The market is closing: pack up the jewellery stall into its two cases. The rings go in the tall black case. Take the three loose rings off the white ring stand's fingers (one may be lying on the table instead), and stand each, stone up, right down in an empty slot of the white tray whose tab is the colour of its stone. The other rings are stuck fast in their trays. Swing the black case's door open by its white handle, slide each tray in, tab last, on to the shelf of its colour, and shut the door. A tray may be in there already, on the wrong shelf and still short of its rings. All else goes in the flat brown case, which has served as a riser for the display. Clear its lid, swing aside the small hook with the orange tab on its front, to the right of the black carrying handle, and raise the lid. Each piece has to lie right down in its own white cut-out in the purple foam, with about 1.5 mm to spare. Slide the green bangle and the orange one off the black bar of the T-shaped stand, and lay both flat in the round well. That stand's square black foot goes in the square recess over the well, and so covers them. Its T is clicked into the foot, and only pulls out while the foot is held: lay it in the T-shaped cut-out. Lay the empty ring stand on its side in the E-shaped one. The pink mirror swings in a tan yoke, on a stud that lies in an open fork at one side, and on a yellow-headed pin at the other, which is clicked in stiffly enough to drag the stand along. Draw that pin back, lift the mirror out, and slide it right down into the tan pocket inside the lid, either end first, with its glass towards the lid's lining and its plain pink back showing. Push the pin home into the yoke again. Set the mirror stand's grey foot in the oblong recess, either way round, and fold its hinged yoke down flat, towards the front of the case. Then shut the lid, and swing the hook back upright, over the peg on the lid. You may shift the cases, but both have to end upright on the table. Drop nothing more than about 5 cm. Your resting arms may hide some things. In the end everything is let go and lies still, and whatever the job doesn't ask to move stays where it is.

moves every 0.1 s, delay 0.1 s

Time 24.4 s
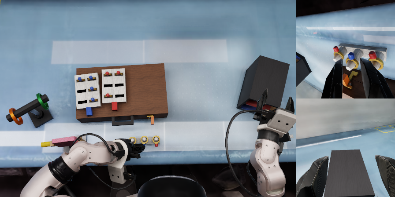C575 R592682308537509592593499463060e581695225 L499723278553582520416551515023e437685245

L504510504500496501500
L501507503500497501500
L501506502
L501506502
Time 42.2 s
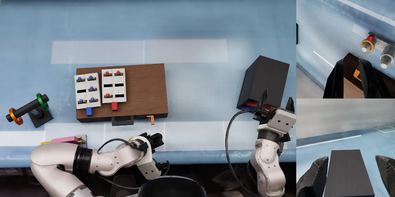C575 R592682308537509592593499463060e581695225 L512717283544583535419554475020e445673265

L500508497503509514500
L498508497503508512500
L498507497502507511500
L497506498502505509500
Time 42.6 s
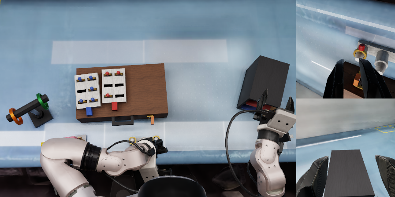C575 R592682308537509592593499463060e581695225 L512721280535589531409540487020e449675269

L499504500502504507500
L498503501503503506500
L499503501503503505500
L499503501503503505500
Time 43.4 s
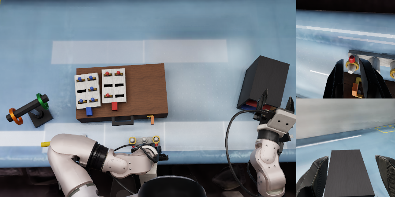C575 R592682308537509592593499463060e581695225 L510725276525593528404526497020e453676271

L501496506
L501496506
L501497505
L501498504
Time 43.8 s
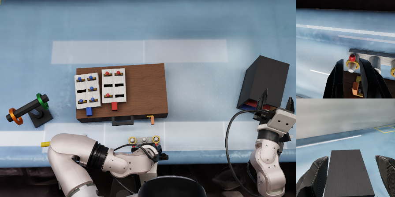C575 R592682308537509592593499463060e581695225 L510724277525592529404527497020e453676271

L500499502
hold
hold
hold
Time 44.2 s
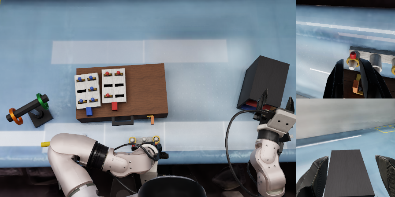C575 R592682308537509592593499463060e581695225 L510724278525592530404527496020e453676271

L500505502
L501510504
L500513505499500501500
L500512502
L501510501
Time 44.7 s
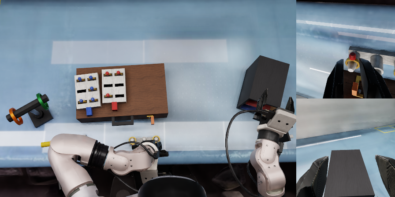C575 R592682308537509592593499463060e581695225 L511726279525592531404527496020e454676271

L501510500
L502510500
L502510500
L502508500
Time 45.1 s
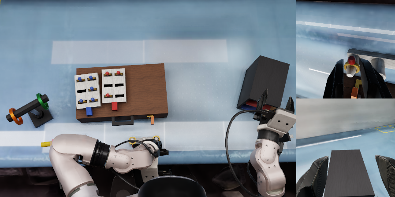C575 R592682308537509592593499463060e581695225 L511729280524592530404527496020e454677271

L501506499499501500487
L501503498499501500487
L500502498499501500494
L500502498
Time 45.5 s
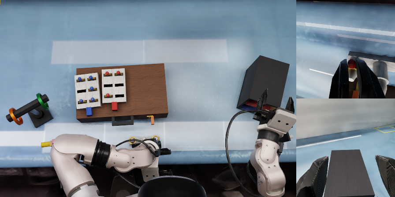C575 R592682308537509592593499463060e581695225 L511730281525592530404527496011e454678271

L500502498
L500502499
L500502499
L500502499
L500501499
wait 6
L500492499
L500482499
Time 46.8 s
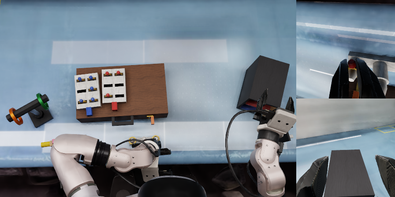C575 R592682308537509592593499463060e581695225 L511730280525592530404527496011e454677271

L499471500
L498466503
L492464510
L487462517
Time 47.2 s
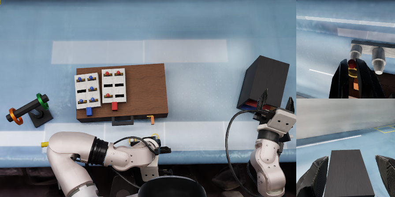C575 R592682308537509592593499463060e581695225 L510722281524593529404526496011e453672272

L481461524
L480460528
L484470523500498495500
L490479516500495492500
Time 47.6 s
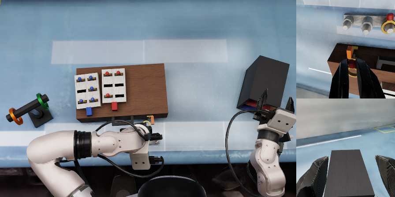C575 R592682308537509592593499463060e581695225 L503709290524592530404526495011e446662268

L495487511501490487500
L497489510501486485500
L497491509502485485500
L499490508502486485500
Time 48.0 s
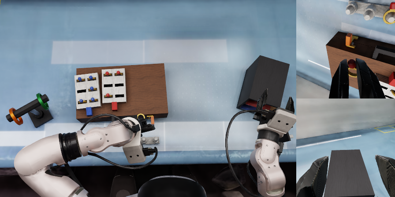C575 R592682308537509592593499463060e581695225 L501706293532589533409539484011e441660263

L498491509503486486500
L498491509503486486500
L497491509503486486500
L496491509502485485500
